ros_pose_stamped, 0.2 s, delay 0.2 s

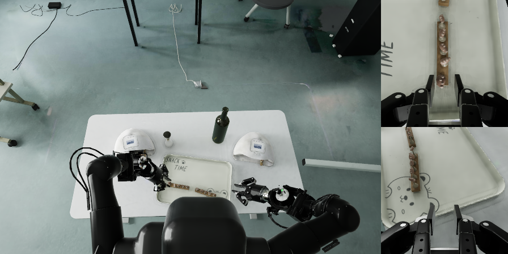R 288 -215 80, 32 63 -71, 90 -45 0, 29. L 318 121 55, -8 -44 -90, -99 17 1, 29. Camera 13 0 1235, 47 1 -88, 2 -100 0
right_pose: {position: {x: 0.2881, y: -0.2150, z: 0.0795}, orientation: {x: -0.786, y: -0.487, z: -0.324, w: 0.199}}
right_gripper: {position: 0.0292}
left_pose: {position: {x: 0.3177, y: 0.1206, z: 0.0549}, orientation: {x: 0.630, y: -0.742, z: 0.143, w: 0.177}}
left_gripper: {position: 0.0291}

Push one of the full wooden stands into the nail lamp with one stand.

right_pose: {position: {x: 0.2551, y: -0.1578, z: 0.0606}, orientation: {x: -0.731, y: -0.538, z: -0.339, w: 0.249}}
right_gripper: {position: 0.0304}
left_pose: {position: {x: 0.3294, y: 0.1626, z: 0.0710}, orientation: {x: 0.736, y: -0.623, z: 0.216, w: 0.151}}
left_gripper: {position: 0.0300}
